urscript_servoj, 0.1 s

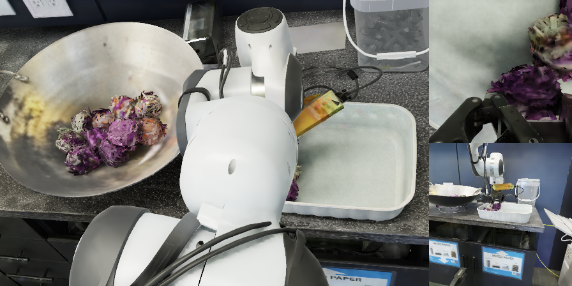R joints -18 53 21 -75 -21 130 -34, 763 -37 49, 8 1 -100, -65 75 -4, 50. Camera 158 -196 873, 56 29 -78, 20 -96 -21
servoj([-0.3191, 0.9283, 0.3680, -1.3116, -0.3721, 2.2710, -0.5924])
rq_move(110)

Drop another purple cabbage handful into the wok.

servoj([-0.3427, 0.7571, 0.4133, -1.3736, -0.3249, 2.1745, -0.5846])
rq_move(227)
